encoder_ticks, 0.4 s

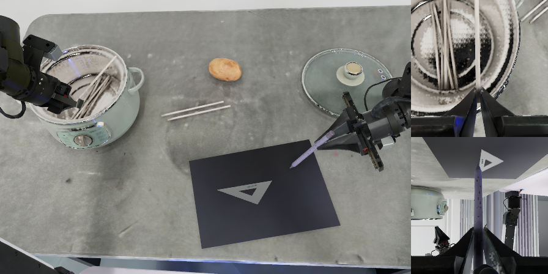R joints -2 118 87 -88 -60 57, 318 -162 138, -22 88 -42, -97 -23 1, 9. L joints 13 94 87 -62 13 33, 373 354 179, 34 -15 -93, -38 -93 1, 3. Camera -3 6 720, 49 9 -87, 7 -100 -7
2024,3386,3038,1047,1361,2691,9,2195,3116,3035,1338,2190,2427,3

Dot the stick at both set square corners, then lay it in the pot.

2024,3386,3038,1047,1361,2691,0,2228,3260,3178,1266,2123,2400,0
